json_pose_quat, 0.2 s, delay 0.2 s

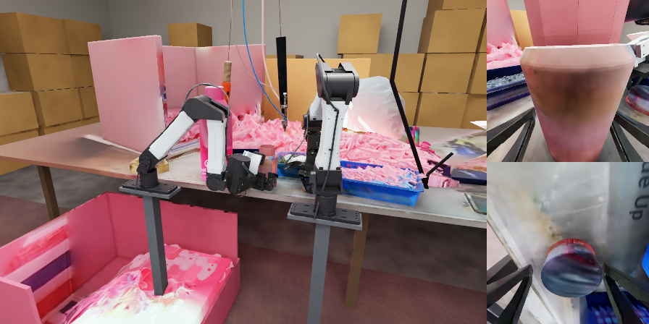R 201 -251 24, -2 -1 -100, 98 -18 -2, 94. L 195 -71 47, 95 -31 -7, -31 -95 0, 98. Camera -813 -326 447, 90 30 -32, 32 -95 0
{"right": {"position": [0.201, -0.251, 0.024], "rotation": [0.005, -0.767, -0.642, 0.011], "gripper": 0.094}, "left": {"position": [0.195, -0.071, 0.047], "rotation": [0.105, 0.723, -0.116, 0.673], "gripper": 0.098}}

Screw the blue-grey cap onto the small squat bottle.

{"right": {"position": [0.205, -0.251, 0.024], "rotation": [-0.001, -0.767, -0.642, 0.002], "gripper": 0.033}, "left": {"position": [0.194, -0.074, 0.048], "rotation": [0.110, 0.722, -0.116, 0.673], "gripper": 0.039}}
